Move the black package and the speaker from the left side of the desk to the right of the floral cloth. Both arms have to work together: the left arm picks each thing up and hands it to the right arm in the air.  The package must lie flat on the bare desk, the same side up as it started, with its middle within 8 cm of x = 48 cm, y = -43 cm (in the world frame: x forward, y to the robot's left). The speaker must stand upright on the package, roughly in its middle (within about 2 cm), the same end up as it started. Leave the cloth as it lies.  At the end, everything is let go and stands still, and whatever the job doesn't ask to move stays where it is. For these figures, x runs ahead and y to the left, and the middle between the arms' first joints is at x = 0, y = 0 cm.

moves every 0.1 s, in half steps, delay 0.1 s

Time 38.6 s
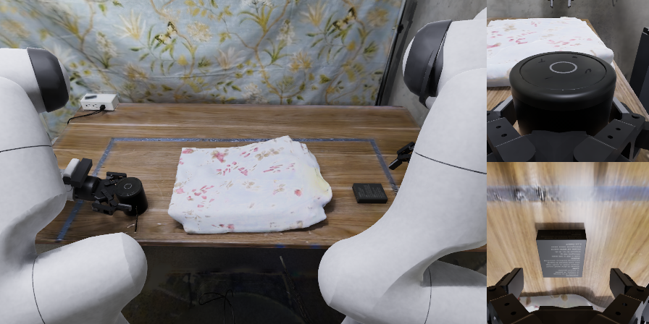C543 R618669416449586499501499400085e584544347 L421677401596526502502500400085e402559355

R503502505
R503500504
hold
hold
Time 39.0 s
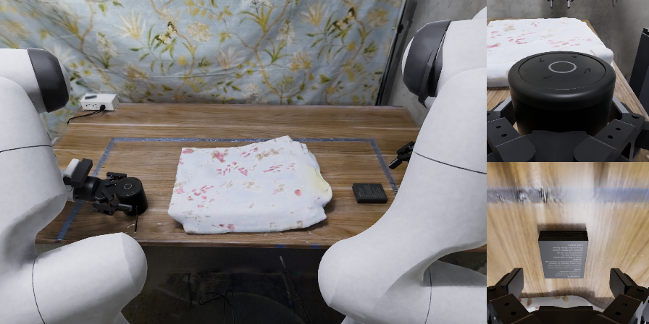C543 R619670417450587499502500400085e583543347 L421677401597526502502500400085e402559355

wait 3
R479490508500498498500 L498500502500500502460
R460480514501496496500 L498500502500500502460
R423460524502492489500 L500480502500500502460
R394444530501490485500 L500458502500500502460
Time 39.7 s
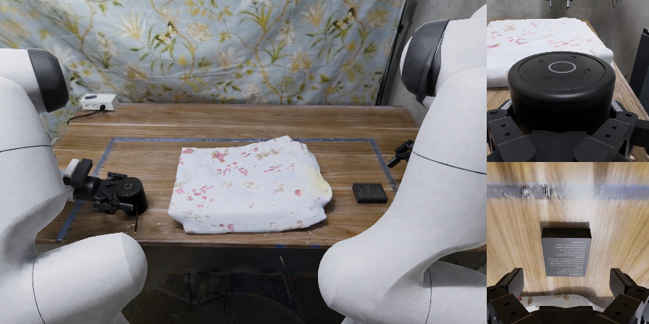C543 R617669418451587499503500400085e582542347 L421677401597526502502500400076e403559355

R364428532502490481500 L511430504500496500460
R347418533504490479500 L522404506500494500460
R343416530504490479500 L547370509498488500490
R346416525504490479500 L571348510496482501490
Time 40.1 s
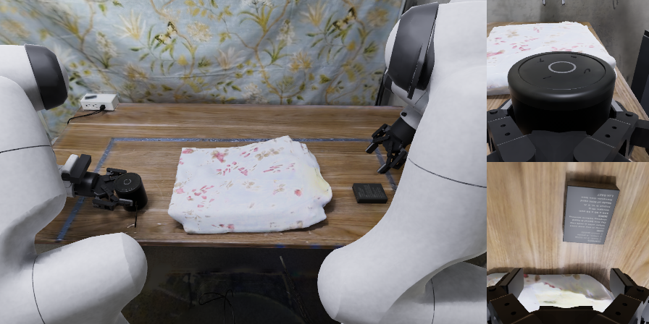C543 R598659426460592497511501401085e573536341 L421672403597525503502502400076e404555353

R351422522504490479500 L604346512494478501490
R355428521504490479500 L627354511495478503490
R355438517504490479500 L649384511495476503490
R354444513503490477500 L664412512493474504490
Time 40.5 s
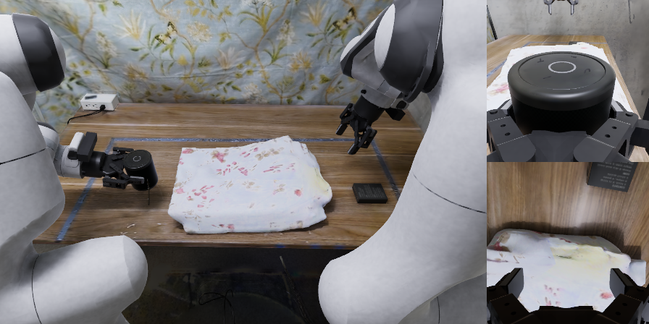C543 R574646432471596497519502402085e565530332 L434653409596524512512503401076e413542344

R360456504504490479500 L670442513493474504490
R367462498504492481500 L669464511493474504490
R373472489502492481500 L666474511493476504490
R376480482502494481500 L660478515492476502490
